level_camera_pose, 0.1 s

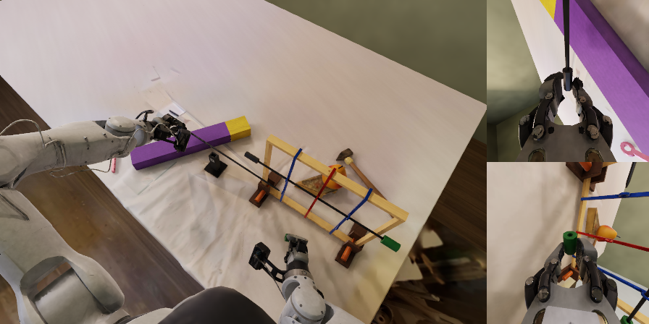R 152 798 195, 10 60 79, 26 -78 56, 22. L -234 751 591, 48 61 63, -36 79 -49, 15. Camera 868, 0 86 50, 100 0 0
R538700299510560579526422556022 L442688398548561563464579451015

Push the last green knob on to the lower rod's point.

R530701305509550586525415546000 L442688398547561563464579451000
